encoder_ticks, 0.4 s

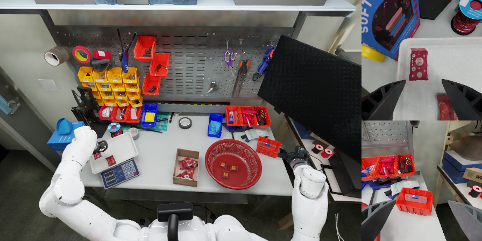R joints -143 -30 176 -104 74 59 4, 397 -638 260, 84 -28 -47, -32 -95 0, 77. L joints -60 -49 84 -75 -164 48 28, 524 491 158, 33 24 -91, 45 -89 -7, 54. Camera -126 -18 1120, 67 -3 -74, -6 -100 -2
418,1712,4056,865,2889,2724,2090,77,1366,1495,3001,1194,184,2592,2371,54

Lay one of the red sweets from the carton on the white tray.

418,1712,4056,865,2889,2724,2090,77,1341,1466,2898,1072,659,2726,2022,54
